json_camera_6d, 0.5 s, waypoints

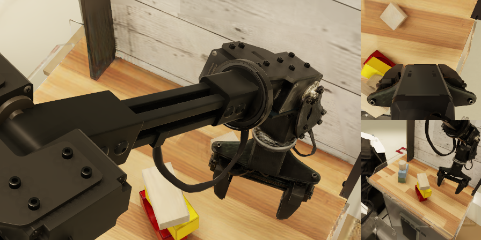R 72 73 590, -8 65 76, 94 30 -15, 52. Camera 612, 0 -55 -84
{"arm": {"position": [0.072, 0.073, 0.590], "rotation": [0.330, -0.700, 0.633, 0.940, 0.304, -0.155], "gripper": 0.052}}

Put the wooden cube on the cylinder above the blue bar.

{"arm": {"position": [0.055, 0.020, 0.634], "rotation": [-0.273, -0.789, 0.550, 0.962, -0.219, 0.164], "gripper": 0.052}}
